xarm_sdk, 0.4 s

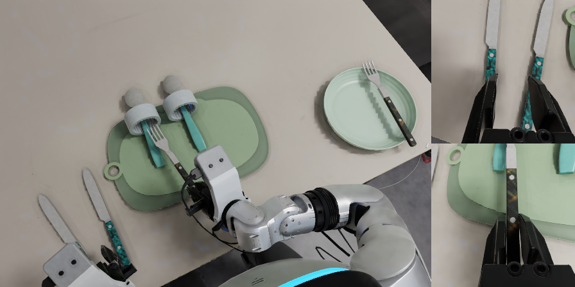R 246 17 49, 69 33 -64, 21 -94 -26, 12. L 197 217 59, 72 24 -65, 30 -95 -2, 30. Camera 86 39 675, 34 -14 -93, -38 -92 0
right.set_servo_cartesian([245.9, 16.8, 49.1, -158.1, -46.3, -3.9])
right.set_gripper_position(121)
left.set_servo_cartesian([197.0, 217.1, 58.6, -178.2, -49.2, 16.0])
left.set_gripper_position(312)

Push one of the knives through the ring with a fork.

right.set_servo_cartesian([243.3, 23.2, 55.9, -156.5, -47.1, -4.0])
right.set_gripper_position(0)
left.set_servo_cartesian([182.4, 229.3, 61.8, -179.7, -49.8, 18.4])
left.set_gripper_position(315)
